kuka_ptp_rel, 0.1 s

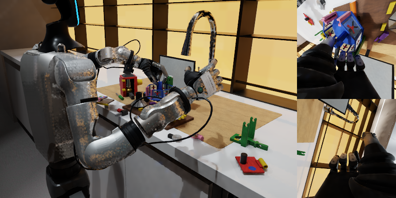R joints 1 -23 -27 -22 16 4 6, 316 -242 236, 63 73 26, -66 68 -33, 52, tips -10 -63 143, -9 -129 145, 3 -82 91, 19 -84 92, 32 -91 85. L joints -65 39 -48 -12 -5 50 -25, 360 -28 134, -11 -70 -70, 99 -15 -1, 15, tips -1 88 136, -1 118 138, 6 89 85, 19 95 84, 32 100 78. Camera -221 -670 378, 60 73 -33, 77 -64 0

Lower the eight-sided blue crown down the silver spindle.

R: GRIP(56.1)
L: PTP_REL {A1 0.47, A2 -0.08, A3 -0.18, A4 0.09, A5 0.18, A6 -0.36, A7 0.37}
L: GRIP(0.0)
